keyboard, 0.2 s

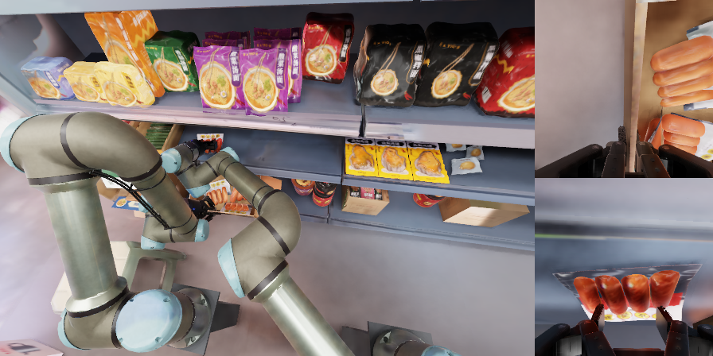R -342 728 668, 11 59 80, -99 0 13, 60. L -303 879 374, 54 82 20, 16 -34 93, 7. Camera 761, -7 85 53, 100 9 0

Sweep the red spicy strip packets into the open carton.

R> f1 x1 L> x7
